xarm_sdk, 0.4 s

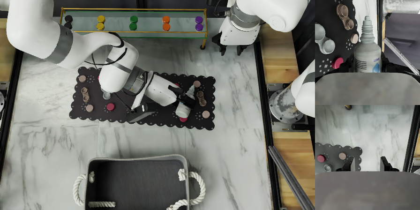R 136 -306 173, 0 0 -100, 2 -100 0, 44. L -20 -175 77, -34 -84 -42, -10 -41 91, 44. Camera -340 -81 978, 34 1 -94, 1 -100 -1
right.set_servo_cartesian([135.7, -305.9, 173.4, -179.8, 0.2, 1.4])
right.set_gripper_position(424)
left.set_servo_cartesian([-19.7, -175.4, 77.2, 114.7, 2.8, -20.5])
left.set_gripper_position(419)

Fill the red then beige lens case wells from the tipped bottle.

right.set_servo_cartesian([135.6, -305.9, 173.4, -179.8, 0.2, 1.4])
right.set_gripper_position(430)
left.set_servo_cartesian([-19.6, -225.9, 74.7, 117.8, 30.0, -6.7])
left.set_gripper_position(318)
